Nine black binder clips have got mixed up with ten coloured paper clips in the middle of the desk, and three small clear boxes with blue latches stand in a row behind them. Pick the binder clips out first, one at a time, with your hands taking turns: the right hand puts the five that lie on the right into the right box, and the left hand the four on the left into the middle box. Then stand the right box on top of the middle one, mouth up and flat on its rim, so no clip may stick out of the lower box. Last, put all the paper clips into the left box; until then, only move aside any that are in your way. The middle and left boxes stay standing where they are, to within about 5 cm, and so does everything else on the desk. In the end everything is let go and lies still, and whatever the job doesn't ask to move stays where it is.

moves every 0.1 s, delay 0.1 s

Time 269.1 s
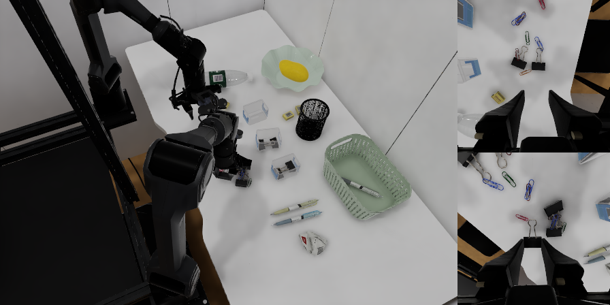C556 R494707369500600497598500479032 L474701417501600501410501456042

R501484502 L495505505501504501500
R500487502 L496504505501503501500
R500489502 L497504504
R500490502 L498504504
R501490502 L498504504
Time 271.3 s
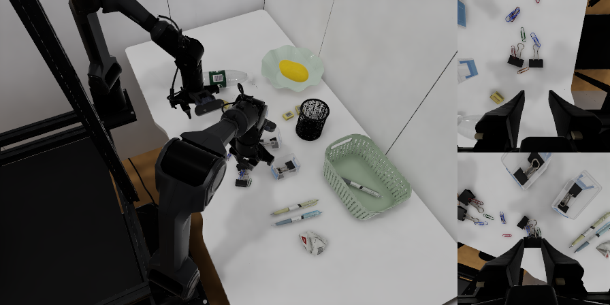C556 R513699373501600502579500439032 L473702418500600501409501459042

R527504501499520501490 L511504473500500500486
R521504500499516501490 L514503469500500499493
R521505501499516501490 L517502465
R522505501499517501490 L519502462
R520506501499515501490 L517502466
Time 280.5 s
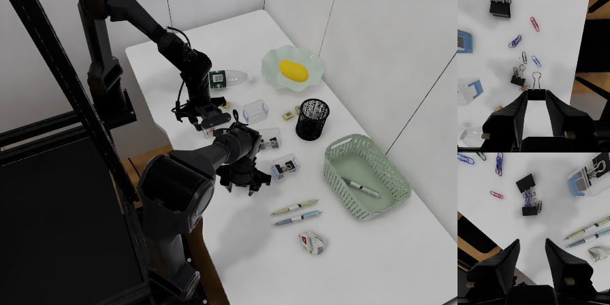C556 R505703355500600499598500480047 L480702406502600502409502458032

L526495496499478498490
L528497497499475498490
L528499497499474499490
L528499498498474499490
L528500498498474499490
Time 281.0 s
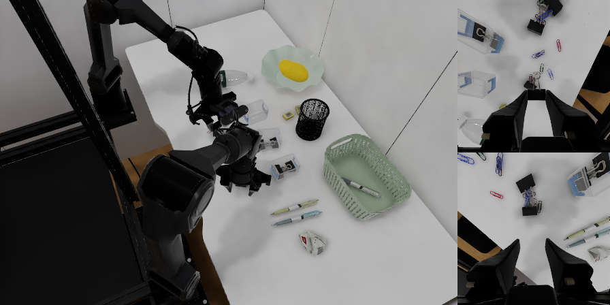C556 R505703355500600499598500480047 L490699404506600501425505433032

L527500498498474499490
L527501497498474500490
L527501497498475500490
L528502498497475500490
L528503498497474499490
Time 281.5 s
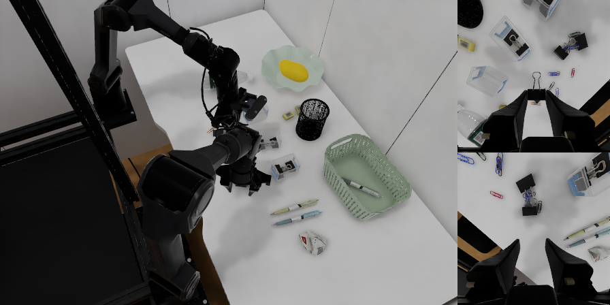C556 R505703355500600499598500480047 L503698403509600500455504411032

L528504497497474499490
L528504497497474499490
L528504498496475499490
L528505498496475499490
L528506498496474500490
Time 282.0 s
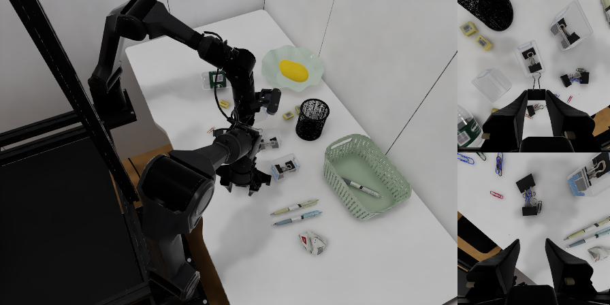C556 R505703355500600499598500480047 L515697401512599498488500401032

L529506497496474500490
R497500507500494500500 L523506498496478500490
R494500513500488500500 L518506499497483500490
R492500519500483500500 L510511501498490500490
R492499521500481500500 L505515501499494501490
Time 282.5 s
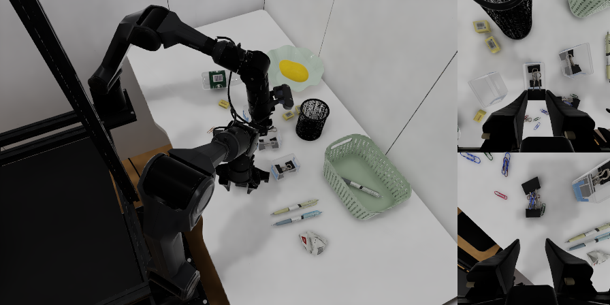C556 R503703359500600499600500493047 L523699400514599498511496401032

R492498522500481500500 L503517501500497501490
R492498521499482500500 L503518501
R494499514499488501500 L502515501
R494499511499489501500 L501511502
R495499510499490501500 L501509502
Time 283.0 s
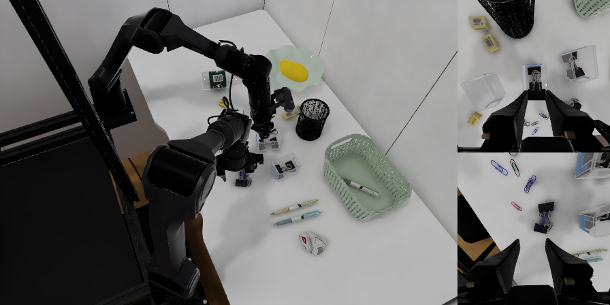C556 R501703365501600500599499512047 L523701400513599498512496401032

R494498510499490501500 L501508502
R495499509499492501500 L502508502
R497499505499495501500 L501508502500498500514
R498499502 L501507501500498500510
R498499500 L501504501500499500506
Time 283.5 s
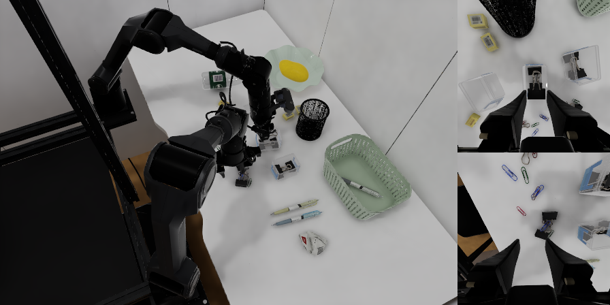C556 R500703368501600499597499523047 L523703400513599497513496401042

L501502501
hold
hold
hold
hold
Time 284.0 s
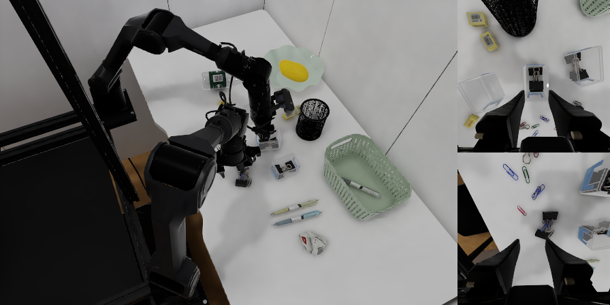C556 R500703368501600499597500523047 L523703400513599498514496401042

L500497500
L500494500
L500491500
L500489500
L500490500
L500492500
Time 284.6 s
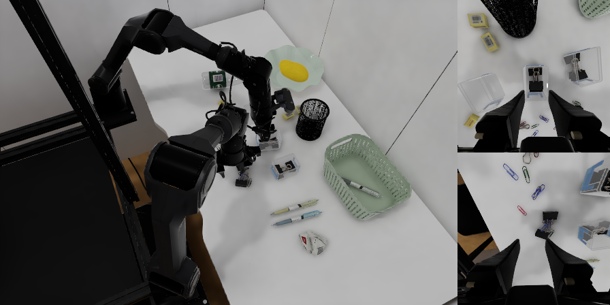C556 R500703368501600498597500523047 L523703400513599498514496401042

L500493500
L500492499
L500493499
L500493500
L500493499
L500494499
L501495499
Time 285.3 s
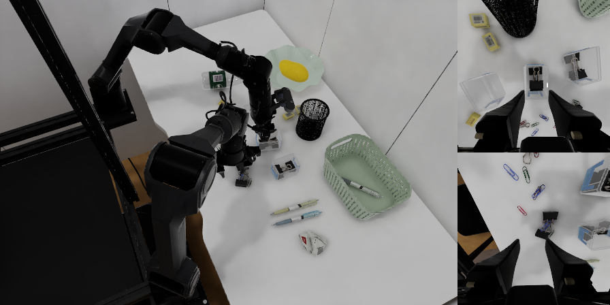C556 R500703368500600499597500523047 L523702400513599498514496401042

L501497499
hold
hold
hold
L493500502499493501506
L487500504498485502506
